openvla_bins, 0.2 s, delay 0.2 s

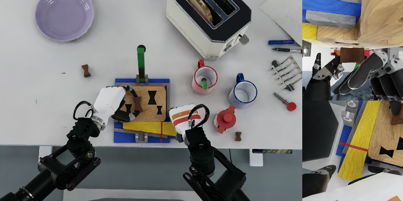R 68 81 1212, -35 29 89, -26 -94 21, 52, tips -52 98 198, -57 167 213, -54 106 159, -75 108 152, -95 111 146. L -45 11 1230, 89 3 46, -11 -95 28, 42, tips 34 104 189, 38 179 197, 42 129 142, 58 138 132, 77 145 123. Camera 1260, 0 -22 -97

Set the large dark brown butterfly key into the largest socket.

128 128 128 128 128 128 148 128 128 128 128 128 128 128 128 128 128 128 128 128 128 128 128 127 128 128 128 129 150 128 125 128 127 131 128 128 128 128 128 128 128 128 128 128
